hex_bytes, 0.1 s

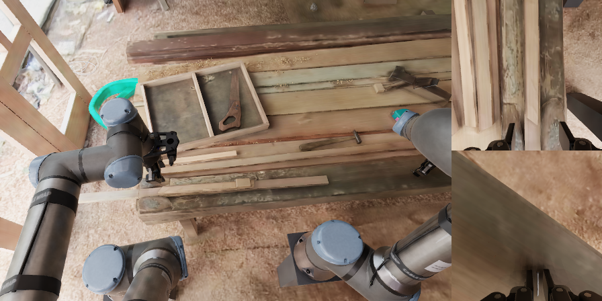R 705 950 462, -2 100 -1, -75 -2 -66, 14. L -223 783 388, 9 100 0, 8 0 -100, 48. Camera 967, -2 86 51, 100 2 0

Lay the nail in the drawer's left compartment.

800801804800800800D6980080080080080080073B
